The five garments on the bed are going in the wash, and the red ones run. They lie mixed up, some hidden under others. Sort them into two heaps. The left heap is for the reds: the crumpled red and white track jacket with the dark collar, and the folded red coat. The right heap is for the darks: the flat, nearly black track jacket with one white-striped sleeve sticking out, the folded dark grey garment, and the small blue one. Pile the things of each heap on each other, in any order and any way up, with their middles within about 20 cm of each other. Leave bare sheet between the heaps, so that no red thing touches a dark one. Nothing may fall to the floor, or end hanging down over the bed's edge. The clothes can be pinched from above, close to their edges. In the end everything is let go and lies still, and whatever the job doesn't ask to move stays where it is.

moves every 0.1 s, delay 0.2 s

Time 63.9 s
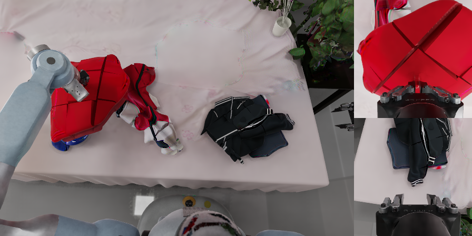C570 R646700324494596526477474594049e635620217 L414700357488593535424514437010e399622245

L510505500
L510505500499502500491
L512506500
L515507501499503500491
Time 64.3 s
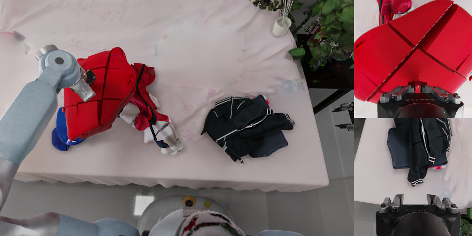C570 R646700324494596526477474594049e635620217 L418700358489593535422514439010e401621247

L515507501499503500491
L515506501500503500491
L516506501
L515506500499502499491
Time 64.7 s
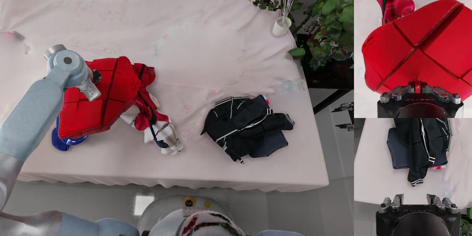C570 R646700324494596526477474594049e635620217 L424702360490593536420514441010e402621249

L510505499
L509506500499502500491
L511507501500503500491
L514508501500503500491
